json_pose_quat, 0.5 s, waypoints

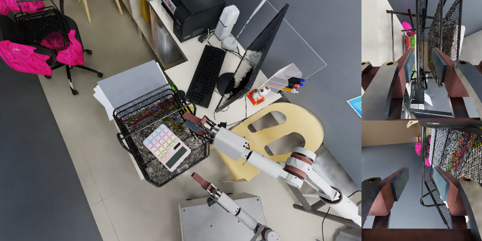R 679 271 322, 64 71 -30, -28 -14 -95, 42. L 491 234 133, 71 71 1, -2 1 100, 29. Base. Head 20 38. Camera 536 353 796, 29 -12 -95, -11 -99 9
{"right": {"position": [0.679, 0.271, 0.322], "rotation": [0.565, -0.733, 0.332, -0.182], "gripper": 0.042}, "left": {"position": [0.491, 0.234, 0.133], "rotation": [0.279, 0.263, 0.653, 0.653], "gripper": 0.029}, "base": [0.000, 0.000, 0.000], "head": [0.350, 0.663]}

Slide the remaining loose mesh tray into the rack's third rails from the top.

{"right": {"position": [0.676, 0.268, 0.324], "rotation": [0.565, -0.734, 0.331, -0.183]}, "left": {"position": [0.486, 0.234, 0.133], "rotation": [0.277, 0.262, 0.653, 0.654], "gripper": 0.030}, "head": [0.348, 0.661]}
